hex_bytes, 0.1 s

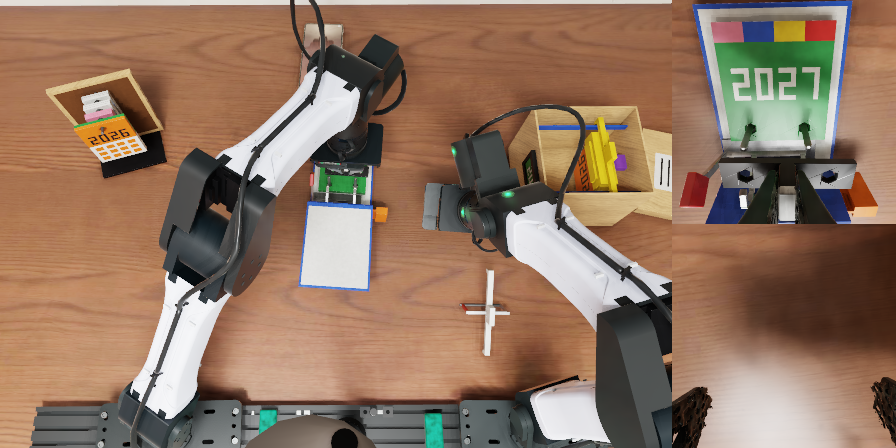R 199 818 319, 1 92 39, 100 2 -7, 93. L 17 801 383, 2 100 0, 100 -2 -9, 7. Camera 883, 0 94 34, 100 0 0

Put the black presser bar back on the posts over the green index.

8008008008008008000137FE8017FA7F78057FDFFF
